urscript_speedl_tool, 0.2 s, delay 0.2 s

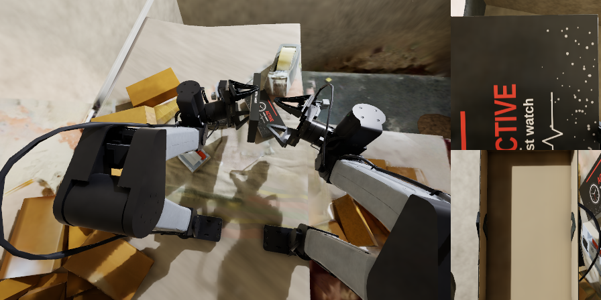R 110 382 248, -83 6 56, -5 98 -19, 98. L 50 392 302, 96 6 28, 1 -98 19, 91. Camera 565, -7 93 36, 100 8 0

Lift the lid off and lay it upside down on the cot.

speedl(in_tool([-0.011, 0.002, 0.030, -0.02, -0.04, 0.01]), a=5) # right
rq_move(0) # right
speedl(in_tool([0.000, 0.000, 0.000, 0.00, 0.00, 0.00]), a=5) # left
rq_move(24) # left
